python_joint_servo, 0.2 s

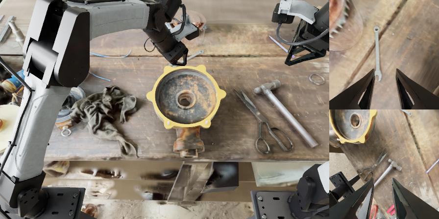R joints -4 93 92 -84 -14 -67, 305 -292 202, 10 23 -97, 90 -44 -2, 39. L joints -33 139 116 -41 14 19, 459 -35 46, 24 -44 -87, -83 -55 5, 46. Camera -93 -2 555, 56 2 -83, 2 -100 -1
right.servo_j([-0.067, 1.631, 1.609, -1.463, -0.240, -1.171])
right.gripper.move(0.039)
left.servo_j([-0.572, 2.419, 2.022, -0.711, 0.238, 0.338])
left.gripper.move(0.046)

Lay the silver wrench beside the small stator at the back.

right.gripper.move(0.040)
left.servo_j([-0.567, 2.195, 1.945, -0.763, 0.239, 0.332])
